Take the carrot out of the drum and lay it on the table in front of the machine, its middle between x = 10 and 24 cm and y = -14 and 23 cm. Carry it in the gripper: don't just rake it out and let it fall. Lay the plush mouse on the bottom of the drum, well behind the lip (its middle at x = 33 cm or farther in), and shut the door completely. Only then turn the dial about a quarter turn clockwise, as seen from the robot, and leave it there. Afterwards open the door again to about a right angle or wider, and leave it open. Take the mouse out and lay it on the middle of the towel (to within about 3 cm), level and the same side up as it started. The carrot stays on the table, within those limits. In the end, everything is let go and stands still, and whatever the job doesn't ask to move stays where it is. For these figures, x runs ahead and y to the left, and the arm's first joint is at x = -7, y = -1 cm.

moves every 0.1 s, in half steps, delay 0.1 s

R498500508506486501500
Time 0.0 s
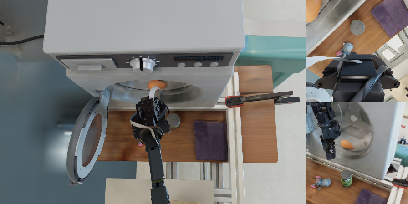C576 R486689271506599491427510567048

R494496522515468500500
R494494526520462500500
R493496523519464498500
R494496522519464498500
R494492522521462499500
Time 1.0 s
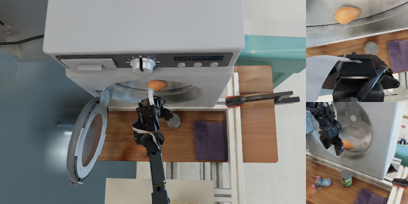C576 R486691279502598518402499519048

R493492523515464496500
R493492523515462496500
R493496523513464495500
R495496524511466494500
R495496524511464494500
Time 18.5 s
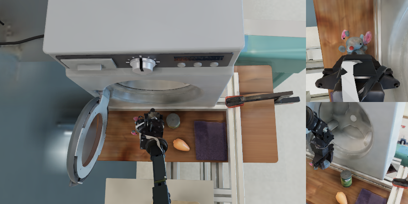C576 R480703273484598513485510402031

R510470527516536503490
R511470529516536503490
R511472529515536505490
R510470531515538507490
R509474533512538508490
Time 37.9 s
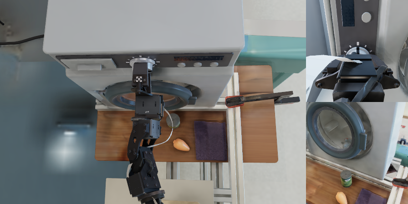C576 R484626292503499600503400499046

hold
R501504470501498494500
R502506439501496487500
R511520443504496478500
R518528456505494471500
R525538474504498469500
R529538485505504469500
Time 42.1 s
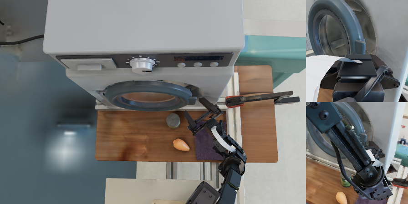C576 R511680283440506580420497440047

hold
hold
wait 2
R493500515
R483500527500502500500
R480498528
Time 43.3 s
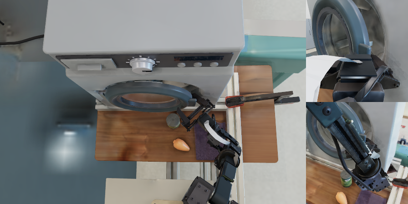C576 R506681284432506573427500432047

R494498446496484500500
R492498446495488497500
R485494433494484493500
R482494430494482493500
R480494433494484493500
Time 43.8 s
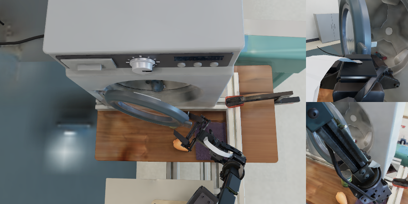C576 R501682270419513557442498418047

R477494432495482491500
R475492435495482491500
R469492439494482489500
R463494437493480486500
R467494447497484488500
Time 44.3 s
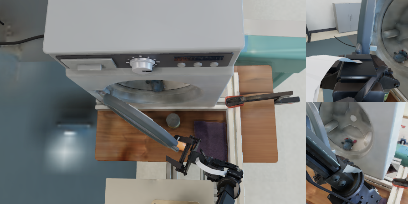C576 R495681254411524540459499409047

R463496452495484487500
R452498447492478483500
R459496456495482487500
R452496462498484486500
R442498460496484480500
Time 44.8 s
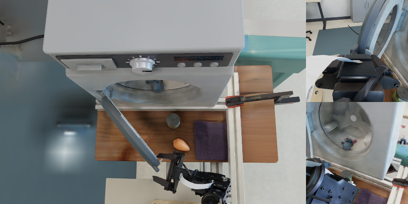C576 R485680243410535525473499404047

R441498461498484481500
R437498464499486484500
R431498468499490484500
R448498474502492490500
R454496476503492493500
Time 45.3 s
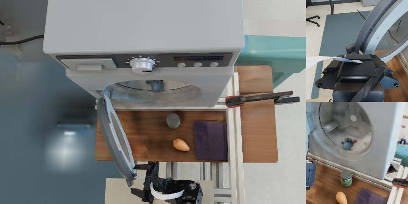C576 R471680236415551513483498401047

R449498481498498490500
R442496477501496489500
R442496477501496489500
R443496480502498492500
R443494480500498491500
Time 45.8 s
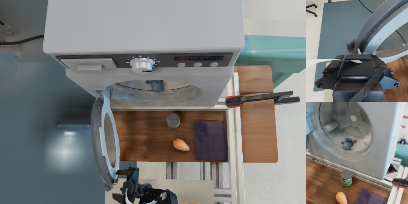C576 R460681233423562514480498402047

R445494481498500495500
R449494485502500496500
R459496488500502496500
R475500488
R479500493
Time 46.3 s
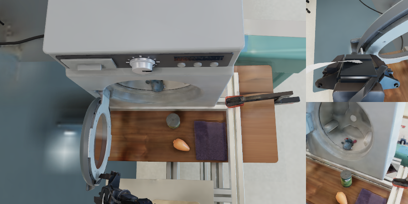C576 R449680231427566518476500403047

R481498498498502499500
R481500498
R484500497498502499500
R486500498
R483498499498504499500
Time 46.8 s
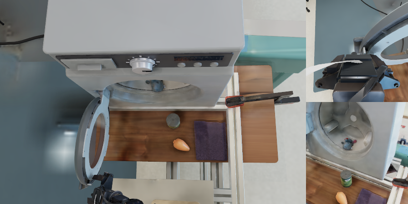C576 R445680230428567518475500403047

R483498499
R490500498
R496498498
hold
hold
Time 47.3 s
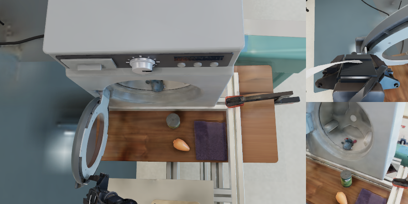C576 R443680230429568519474499403047

hold
R528496511496510500500
R557494520493518497500
R558492523495520497500
R553494538495524502500
R554508550493526501500
R549510551493528501500
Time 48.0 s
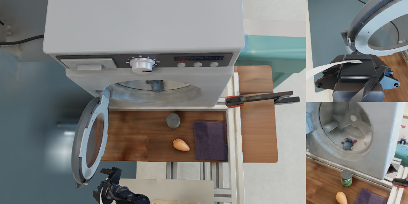C576 R452678236432569524464497407047

R545514554496530505500
R543516560499532506500
R538518551496530505500
R536518550500532504500
R536518556506536505500
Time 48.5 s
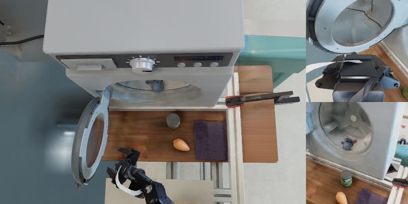C576 R461679249436566540445496417047

R534518549511538501500
R532520539511536494500
R522516528510530489500
R516512523507528485500
R508512515501524483500
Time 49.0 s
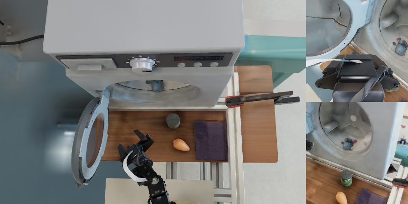C576 R469681261456561566421508439047

R509512513496522480500
R508512515491520482500
R510508522484518482500
R515510529477518483500
R519510535475520486500
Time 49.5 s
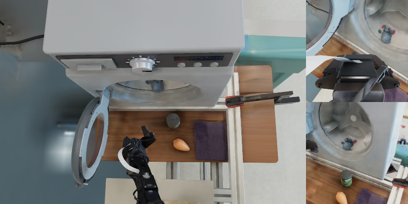C576 R473685265481572567414520454047

R525512545474520490500
R531514552469520495500
R537516562473522501500
R539520567475522506500
R537520557480520506500
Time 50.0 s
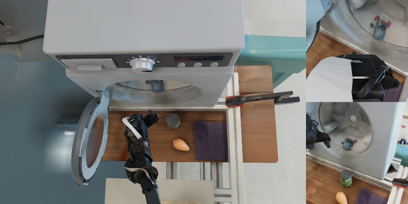C576 R477687277494587549409516461047

R535522558484520506500
R530524558486520507500
R528522557489518506500
R523518541491512505500
R517516534492512503500
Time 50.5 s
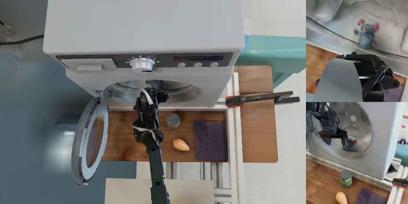C576 R483692291496592539404508472047

R513516528493510501500
R510514527496508500500
R512514521496510500500
R511510518496508500500
R511510514496506500500
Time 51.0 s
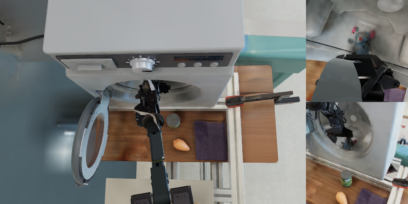C576 R484694298497594535403506477047

R511506514497506501500
R511506514498506499500
R509508513498506499500
R508506511
R509502504
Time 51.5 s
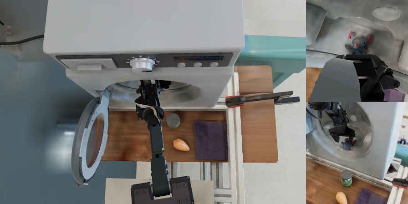C576 R485696301498594534402506479047

R508502502
R508500502
R508500502
R508500502
R506500501
R504500500
hold
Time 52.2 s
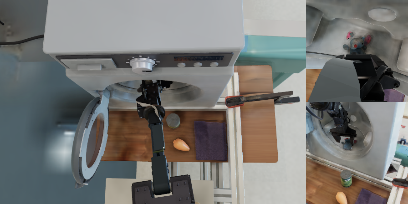C576 R486696301499594534402506480047

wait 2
R499516502494500499500
R500532504487500499500
R499536506487500500500
R497532505488500501500
R497522505493500501500
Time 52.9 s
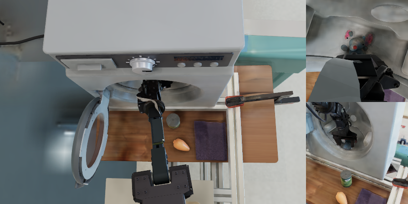C576 R486701302500596527402505480047

R497518501
R496510500497500501465
R497504501499500502465
R498504499499500502478
R496502498499500502482
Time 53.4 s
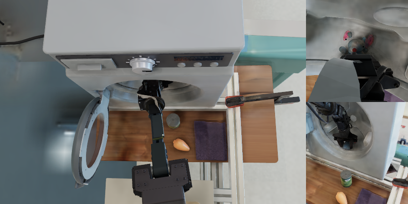C576 R486703303500597524402505480031

R496502498499500502482
R498502499499500502483
R497484496505498503490
R494464493512498503490
R491446472518498504490
R492432452523498507490
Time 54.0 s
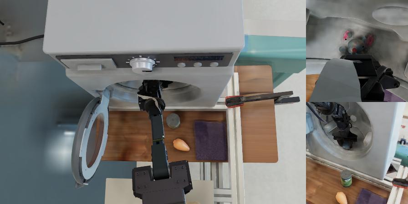C576 R486701302499596527402504480031

R492448452517498506490
R495468464512496503490
R494484471508496502490
R493486477506498501490
R493488481
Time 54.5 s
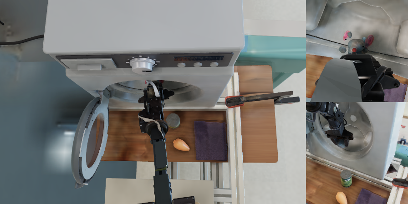C576 R486693293496593536402503481031

R493488486505498503490
R492488483505498503490
R492488483
R492488483505496503490
R493492488
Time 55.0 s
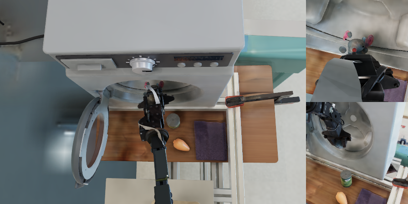C576 R486692290495592538402503481031

R494494493
R495494497
R495496497
R495496497
R495496497
R496496498
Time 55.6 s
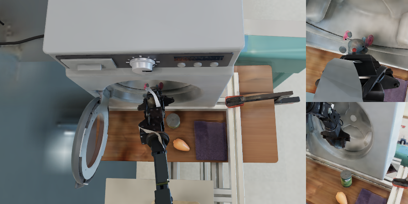C576 R486691288494592539402502480031

R496498500
R496498500
hold
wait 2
R523506480495508497490
R544512459490514498490
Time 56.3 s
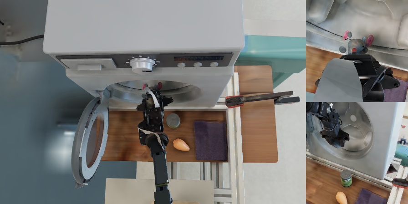C576 R485691288494592540402502480031

R545510461492514498490
R550510464493516497490
R557514458490520498490
R559518455490520498490
R561522458491520496490
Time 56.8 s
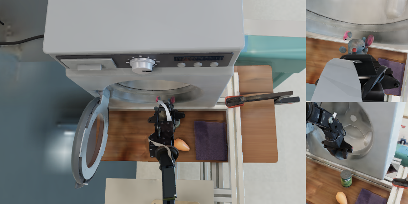C576 R494694278498594534400502490031

R562530461490520493490
R563530463490520493490
R562534467492520494490
R562542467489520495490
R559542468489520495490
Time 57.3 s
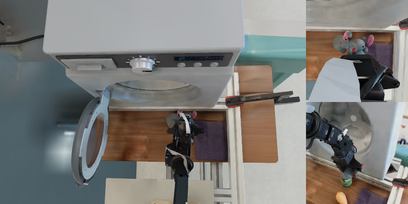C576 R508700269507596527400506505031

R558548465489520495490
R557550467489520495490
R555552466488518497490
R546556473489514499490
R535556477491512500490
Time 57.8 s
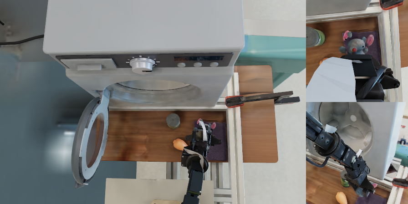C576 R521710262515597520402511518031

R527550480493510501490
R521540483493508501490
R515534487495506502490
R508530493
R506526496
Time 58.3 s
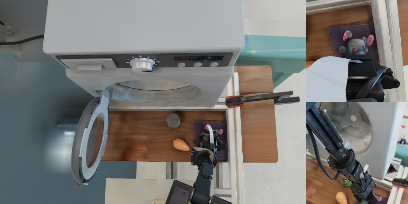C576 R525720259516597516404511524030

R504522497
R505518498
R505518498498500504490
R505520498
R505518498
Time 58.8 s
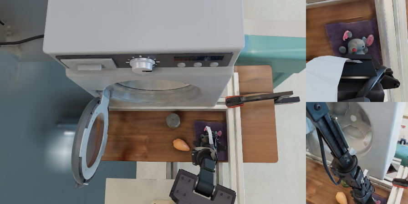C576 R525724258514598515403510523030

R505514498497502501518
R504508497497500501518
R504506497498500499514
R504504500
R504504500
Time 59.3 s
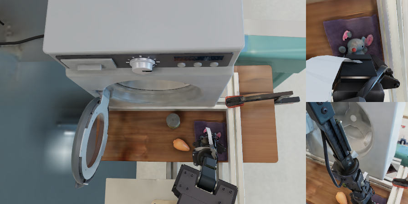C576 R525726257514598514403510523047

R504504500
R504502502
hold
hold
hold
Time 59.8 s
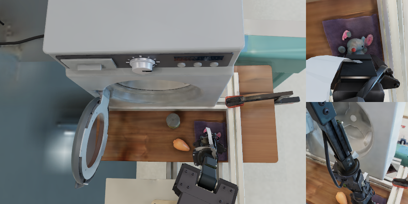C576 R525727257513598513403510523047

R501474498
R499446497500502496500
R487418499502502496500
R474400503504496500500
R455400506507492503500
R438408504506488505500
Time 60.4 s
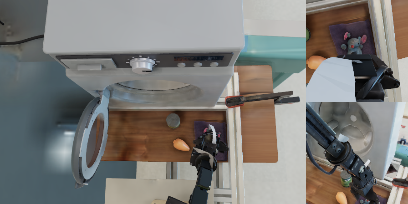C576 R524711258514598513404510525047

R427414501506486507500
R422418501507484508500
R425422505507484508500
R428428502507486510500
R456456504506492507500
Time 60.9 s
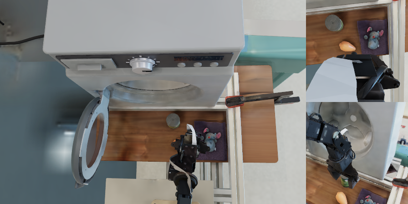C576 R508693256506599514401504515047

R481482502504496502500
R492496498
R494496499
R496496500
R496496498
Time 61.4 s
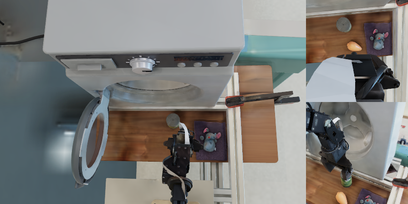C576 R504689257504599516401502513047

R496498498
hold
hold
hold
hold
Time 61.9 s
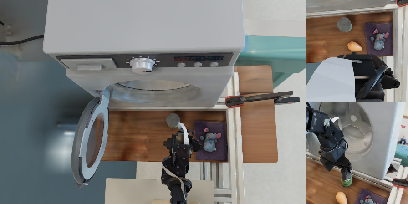C576 R504689257504599516401502513047

hold
hold
hold
hold
hold
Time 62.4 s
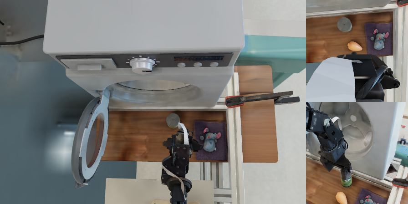C576 R504689257504599516401502513047

hold
hold
hold
hold
hold
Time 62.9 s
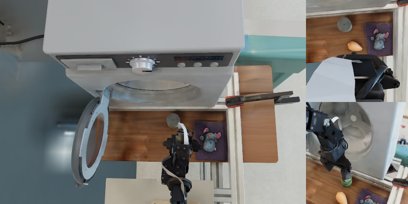C576 R504689257504599516401502513047

done
